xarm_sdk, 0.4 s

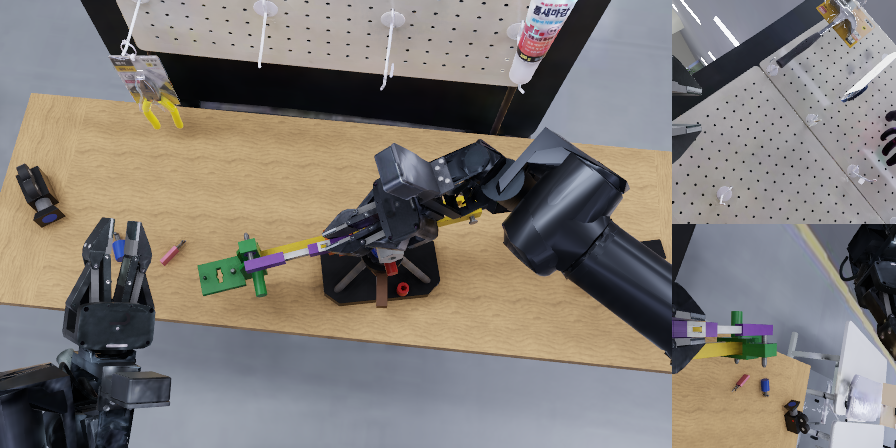R 424 20 363, -27 78 -56, 94 33 -1, 13. L 365 253 477, 94 -1 33, 20 -77 -60, 23. Camera 136 -7 1164, 36 4 -93, 11 -99 0
right.set_servo_cartesian([423.6, 20.0, 363.2, -179.5, -56.0, 108.7])
right.set_gripper_position(104)
left.set_servo_cartesian([365.1, 253.1, 477.5, -61.5, -46.7, -111.9])
left.set_gripper_position(184)

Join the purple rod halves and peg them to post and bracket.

right.set_servo_cartesian([432.8, 22.9, 363.1, -179.5, -56.1, 108.7])
right.set_gripper_position(0)
left.set_servo_cartesian([365.2, 253.3, 477.5, -61.5, -46.7, -111.9])
left.set_gripper_position(190)
